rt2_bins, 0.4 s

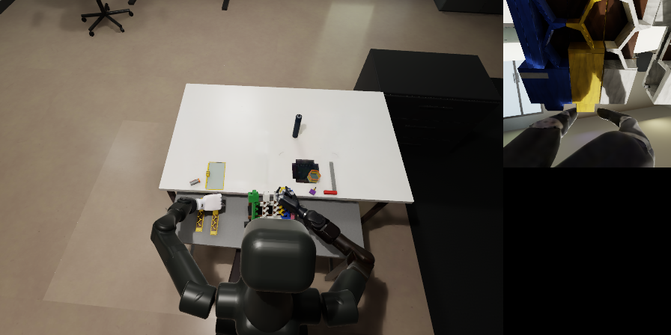R 518 -71 138, 96 19 -18, -18 98 8, 22, tips -10 88 172, -11 130 186, -17 88 124, -37 96 123, -56 103 119. L 503 259 -51, 57 -2 -82, -2 -100 1, 34, tips -10 93 166, -12 151 169, 6 108 114, 22 106 114, 43 109 112. Camera -90 49 1281, 53 3 -85, 6 -100 1

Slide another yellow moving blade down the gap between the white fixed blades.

0 127 129 127 128 129 129 184 128 128 128 128 128 128 128 128 128 128 128 128 128 128 128 129 129 122 128 128 128 159 128 128 128 128 128 128 128 128 128 128 128 128 128 128 128
